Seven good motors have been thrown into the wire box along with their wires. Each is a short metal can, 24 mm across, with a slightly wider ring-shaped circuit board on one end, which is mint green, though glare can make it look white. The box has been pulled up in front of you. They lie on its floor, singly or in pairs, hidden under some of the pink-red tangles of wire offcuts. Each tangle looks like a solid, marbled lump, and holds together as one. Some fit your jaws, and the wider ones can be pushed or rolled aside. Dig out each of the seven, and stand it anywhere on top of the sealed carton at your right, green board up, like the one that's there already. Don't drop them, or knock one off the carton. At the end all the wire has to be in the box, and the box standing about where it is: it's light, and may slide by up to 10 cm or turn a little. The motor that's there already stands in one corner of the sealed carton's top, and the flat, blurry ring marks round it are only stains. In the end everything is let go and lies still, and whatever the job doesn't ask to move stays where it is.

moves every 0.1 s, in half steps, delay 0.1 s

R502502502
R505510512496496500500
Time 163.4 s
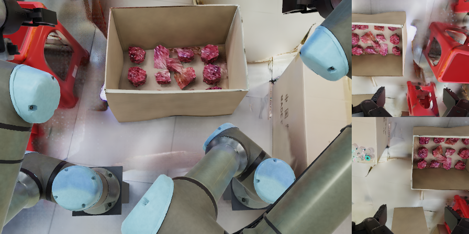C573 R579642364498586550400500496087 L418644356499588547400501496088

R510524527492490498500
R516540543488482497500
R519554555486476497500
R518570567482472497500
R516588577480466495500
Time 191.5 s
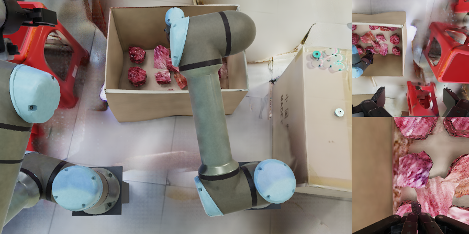C573 R501810438499599516507516401000 L418644356499588547400501496088

hold
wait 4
R498508508
R497516516
R497524524
R497524522
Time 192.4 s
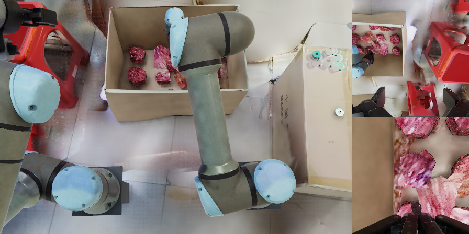C573 R500812439499599515507515401000 L418644356499588547400501496088

R497520520
R499522512
R500526508
R502532506
R502532508
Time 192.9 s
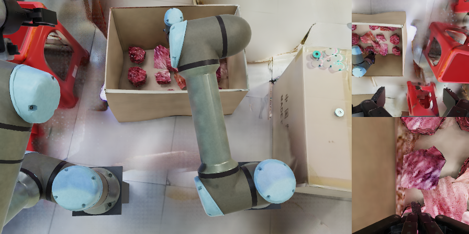C573 R499818443499599515507515401000 L418644356499588547400501496088

R502528508
R500528506
R500530504
R500532502
R502532504
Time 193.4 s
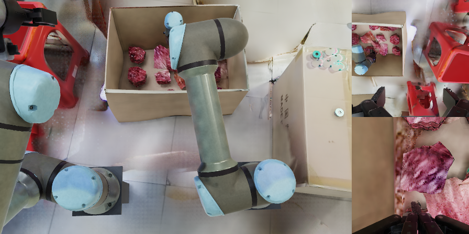C573 R499824444499599515507515401000 L418644356499588547400501496088

R502532504
R502534504
R500532502
R500530504
R502528502
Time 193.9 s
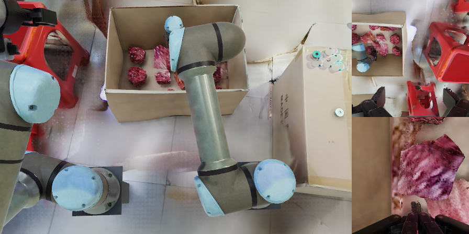C573 R499832444499599515507515401000 L418644356499588547400501496088

R504526502
R506518500500498500500
R506510502
R508504500
R512504501498500500500
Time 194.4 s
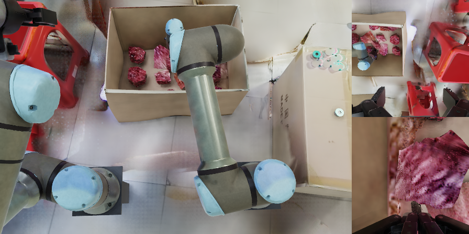C573 R500837444499599515508515401000 L418644356499588547400501496088

R522502499496500500500
R528502498
R534500498496500500500
R532496500496500500500
R534494500496500500500
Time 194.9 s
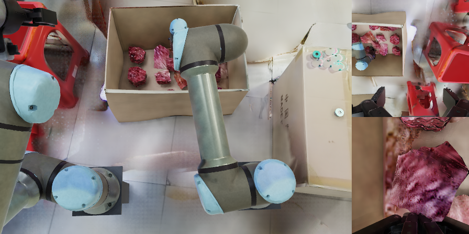C573 R505838444499599512508512401000 L418644356499588547400501496088

R532494500496500498500
R534494500496500498500
R528494502
R528494504498500500500
R528494504498500498500
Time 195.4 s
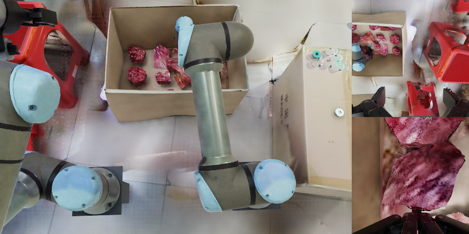C573 R512838443501600509508509401000 L418644356499588547400501496088

R534494504496500498500
R534494504498500496500
R536494504498500496500
R534494504498502496500
R536494504
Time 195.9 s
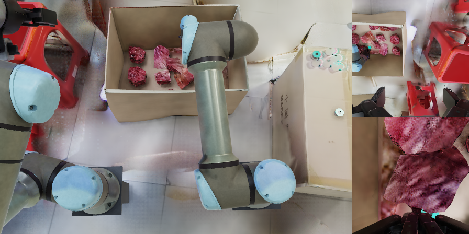C573 R520838443503600507508506401000 L418644356499588547400501496088

R532494504498500498500
R512466505
R490438503
R476408493498492502540
R475400481494482504540
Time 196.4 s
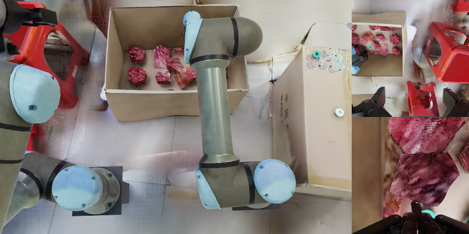C573 R522831443504600505508505400000 L418644356499588547400501496088

R480404471492474506540
R484416467492472508532
R491450477494482506519
R498476492498492504506
R502496504
